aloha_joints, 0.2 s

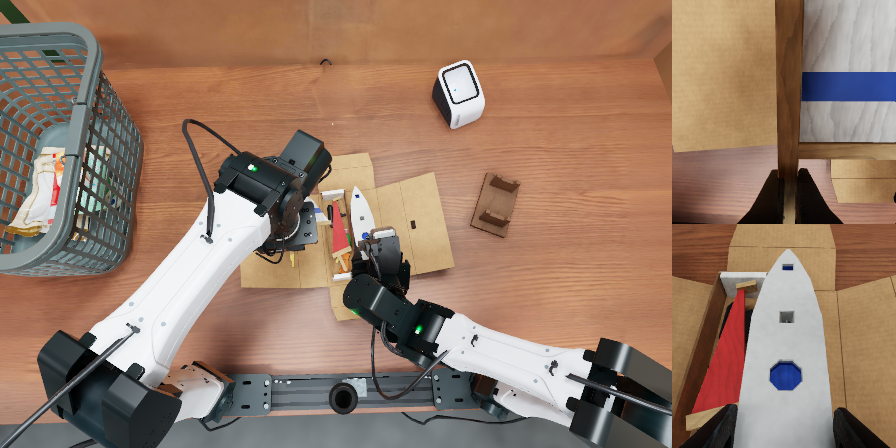R joints 58 80 26 5 38 38, 252 -39 77, 81 15 -56, 15 -99 -4, 44. L joints -30 92 80 -76 -2 -37, 250 102 165, 5 -1 -100, 9 -100 1, 7. Camera 60 30 793, 33 -1 -95, -3 -100 0
[-0.517, 1.598, 1.389, -1.324, -0.027, -0.654, 0.07, 1.016, 1.399, 0.447, 0.088, 0.663, 0.656, 0.45]

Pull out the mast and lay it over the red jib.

[-0.517, 1.598, 1.388, -1.325, -0.025, -0.654, 0.00, 1.016, 1.413, 0.419, 0.095, 0.735, 0.680, 0.00]
